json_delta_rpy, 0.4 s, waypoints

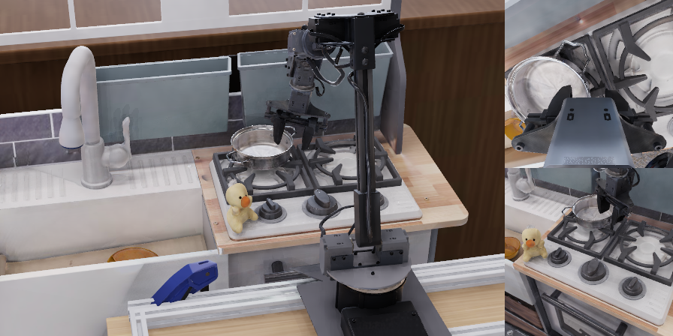R 359 17 61, 8 11 -99, -37 -92 -13, 35. Camera -904 301 830, 83 -14 -54, -17 -99 0

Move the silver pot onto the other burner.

{"arm": {"position": {"x": -1.6, "y": 2.8, "z": -14.9}, "rotation": {"roll": 0.1, "pitch": 0.7, "yaw": 0.4}, "grip": 0.00}}
